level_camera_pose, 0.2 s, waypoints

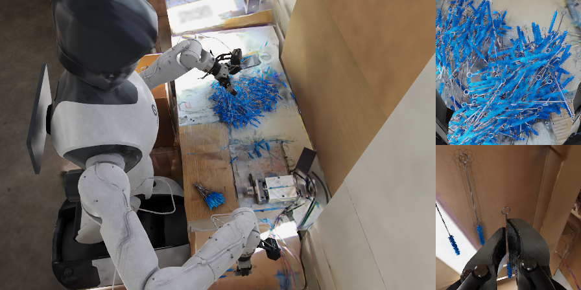R 78 1149 233, 2 95 -30, 16 -30 -94, 1. L 84 1016 980, 80 59 -10, -14 1 -99, 120. Camera 1202, 0 84 55, 100 0 0
R519787308502595470516470406001 L521754495580559490486501401120

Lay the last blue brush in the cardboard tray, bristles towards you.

R520793306501595469513469406000
